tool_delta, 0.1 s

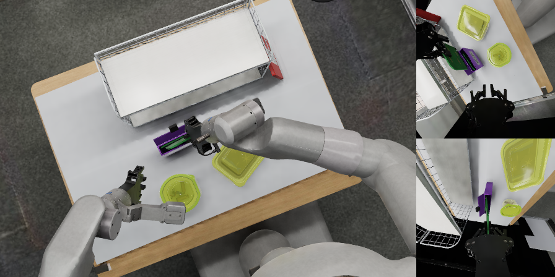R -42 1181 95, -40 92 -4, 47 17 -87, 4. L -158 1186 -15, 21 94 27, -11 30 -95, 13. Camera 1378, 0 100 8, 100 0 0

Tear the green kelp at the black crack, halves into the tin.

R494500506499498503496 L500500500500500500499
